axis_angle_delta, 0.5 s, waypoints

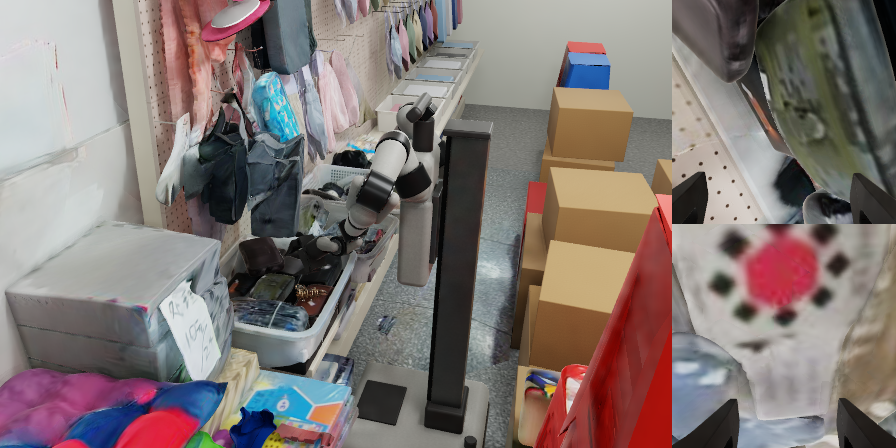R 262 -694 730, 18 -38 -91, 98 10 16, 41. L 316 199 825, 76 -10 -65, -56 41 -72, 61. Camera -287 1737 1750, 26 -86 -43, -96 -29 0

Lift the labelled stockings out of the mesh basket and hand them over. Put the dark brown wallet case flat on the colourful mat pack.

right position: 0.0 0.0 0.0; rotation: -0.59 0.78 -0.21 0.1; gripper: 4.2
left position: 2.4 -9.3 -0.7; rotation: -0.91 -0.18 0.38 17.6; gripper: 6.2
